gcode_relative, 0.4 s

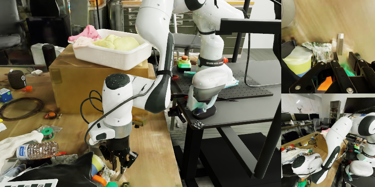R 504 490 50, 3 0 -100, -86 52 -3, 29. Camera 496 1032 659, -11 -86 -50, -99 13 0

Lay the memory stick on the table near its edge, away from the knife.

G91 G1 X-6.9 Y-6.9 Z-11.5 A0.1 B1.4 C1.2 S29.2
